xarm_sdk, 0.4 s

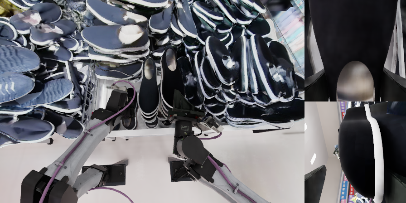R 283 -112 333, 98 -19 1, 2 3 -100, 73. L 303 98 86, 47 -16 -87, 1 -98 19, 56. Camera 109 -5 764, 35 -4 -94, -5 -100 3
right.set_servo_cartesian([282.8, -111.9, 333.5, -89.5, 2.0, -101.2])
right.set_gripper_position(711)
left.set_servo_cartesian([303.0, 98.4, 86.5, 167.6, -27.4, 6.2])
left.set_gripper_position(544)

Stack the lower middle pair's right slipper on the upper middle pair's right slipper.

right.set_servo_cartesian([228.6, -60.0, 329.8, -90.0, 0.2, -94.6])
right.set_gripper_position(714)
left.set_servo_cartesian([318.1, 131.7, 123.2, 178.2, -28.9, -20.0])
left.set_gripper_position(414)
